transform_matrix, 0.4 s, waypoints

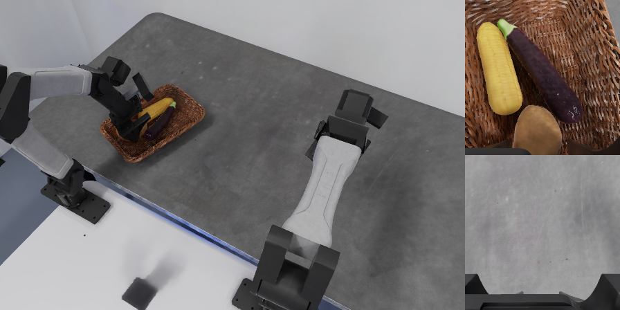R 296 -274 202, 55 4 -83, -14 -98 -14, 47. L 249 302 40, 34 -23 -91, -55 -83 1, 74. Camera -221 -313 895, 52 28 -81, 48 -88 0
right matrix: 0.821 -0.136 0.554 0.296 -0.190 -0.981 0.041 -0.274 0.538 -0.139 -0.832 0.202; gripper: 0.047
left matrix: 0.763 -0.551 0.338 0.249 -0.500 -0.835 -0.231 0.302 0.409 0.008 -0.912 0.040; gripper: 0.074

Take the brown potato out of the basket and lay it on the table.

right matrix: 0.820 -0.136 0.556 0.296 -0.190 -0.981 0.041 -0.274 0.540 -0.139 -0.830 0.202
left matrix: 0.758 -0.545 0.359 0.254 -0.498 -0.839 -0.221 0.303 0.421 -0.012 -0.907 0.042
